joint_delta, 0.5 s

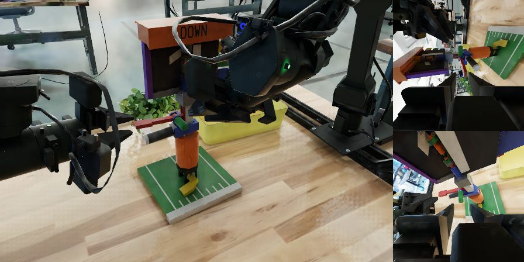R joints 20 108 92 -57 48 110, -20 -28 207, 62 43 -65, 5 -86 -51, 30. L joints -10 73 23 36 -30 88, 22 91 196, 33 -92 -21, -1 22 -98, 21. Camera -391 168 452, 75 -37 -55, -45 -89 0

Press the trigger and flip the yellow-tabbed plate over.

R502465472514484500501 L499500515476490495489
